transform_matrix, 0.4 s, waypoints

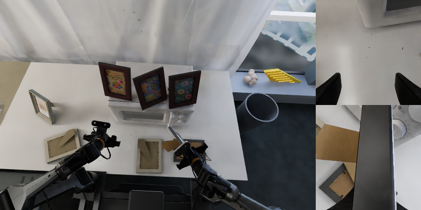R 171 -184 179, 59 16 -79, 62 -73 31, 13. L 200 215 188, 49 5 -87, -11 -99 -11, 64. Camera 4 -38 992, 43 1 -90, 7 -100 2
right matrix: 0.526 0.616 0.587 0.171 0.668 -0.726 0.163 -0.184 0.527 0.306 -0.793 0.179; gripper: 0.013
left matrix: 0.866 -0.107 0.488 0.200 -0.149 -0.988 0.048 0.215 0.477 -0.115 -0.871 0.188; gripper: 0.064

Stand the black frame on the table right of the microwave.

right matrix: 0.857 -0.040 0.514 0.192 0.131 -0.948 -0.292 -0.291 0.499 0.317 -0.807 0.165; gripper: 0.000
left matrix: 0.787 0.554 0.273 0.214 0.520 -0.833 0.190 0.281 0.333 -0.007 -0.943 0.166; gripper: 0.069
